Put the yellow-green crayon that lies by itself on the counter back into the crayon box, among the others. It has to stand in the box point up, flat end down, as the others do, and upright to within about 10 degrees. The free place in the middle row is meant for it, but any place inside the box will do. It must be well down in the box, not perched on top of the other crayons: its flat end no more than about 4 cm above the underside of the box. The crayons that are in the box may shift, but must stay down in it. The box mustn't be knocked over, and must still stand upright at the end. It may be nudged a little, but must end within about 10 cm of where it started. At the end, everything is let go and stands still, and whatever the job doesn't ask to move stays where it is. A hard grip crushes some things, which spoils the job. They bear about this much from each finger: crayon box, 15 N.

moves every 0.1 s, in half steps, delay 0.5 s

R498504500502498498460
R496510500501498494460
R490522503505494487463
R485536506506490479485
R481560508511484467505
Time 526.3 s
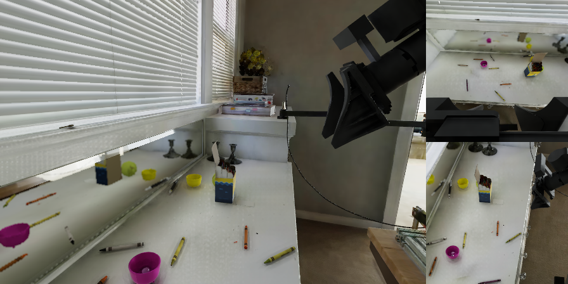C513 R552526353425563520525500597074

R475574507512478461500
R471578507514474458500
R470578505516470458500
R470574505514468458500
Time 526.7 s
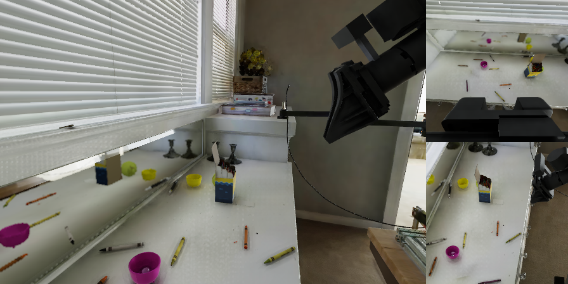C513 R551527354426565519524499597022

R471574507514466458500
R469574509512466459500
R471576507512464459500
R470578505510462459500
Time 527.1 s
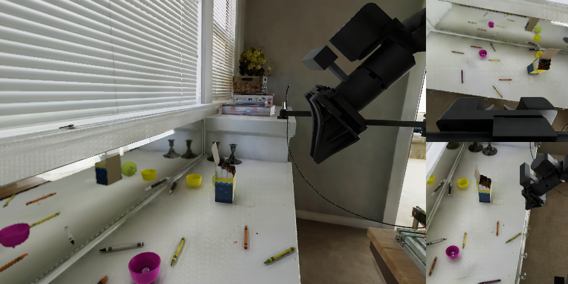C513 R547539355440578516514491599022

R470578505508462459500
R472578505508462459500
R472578505506460459500
R476574505504462461500
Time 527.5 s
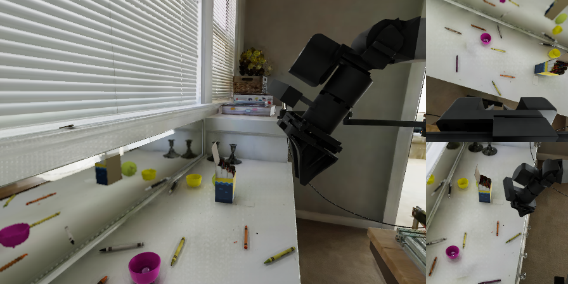C513 R542550357456589511496486599022

R479568506502464466500
R484554504501470474500
R488546501502474478500
R492542499500476480500
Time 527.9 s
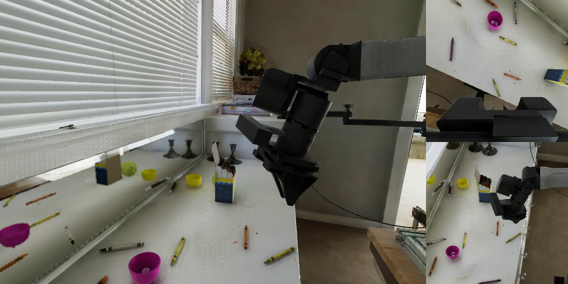C513 R537561358475597507477487596022

R494540499500478480500
R498538498500482482500
R498536496500484482500
R500534496500486484500
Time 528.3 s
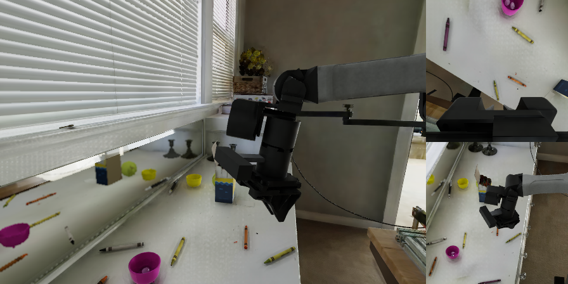C513 R534569359488599504463492592022

R498536496500486484500
R502532498500488484500
R502530498500488486500
R504528498500488486500
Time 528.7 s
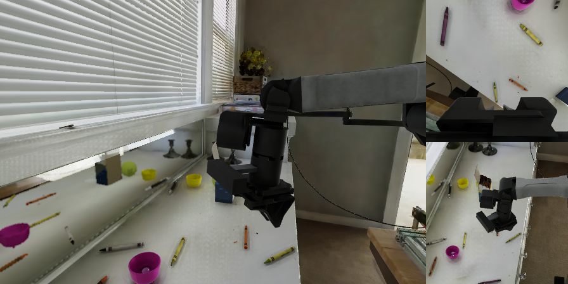C513 R533572360494600503456495590022

R506524497501490488500
R506524495501492490500
R506522495501494490500
R508522495501494490500
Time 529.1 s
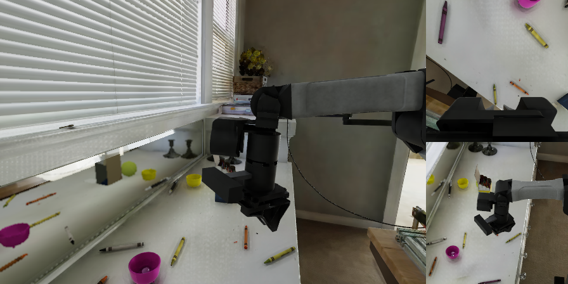C513 R532575360497600503453496588022

R508522495501494490500
R508522495501494490500
R508520497501494492500
R504512500499496494500
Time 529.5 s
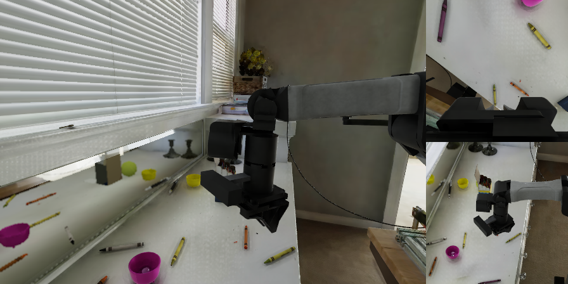C513 R531575360498600502451497587022

R506506501
R504504502
hold
hold
hold
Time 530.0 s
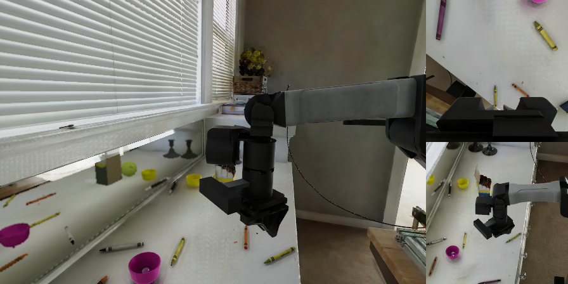C513 R532577359501600502449498586022

R502504500
R504508498
R507520493
R509530491
R511532489500502498500
R509526487
R505524489
R505518491
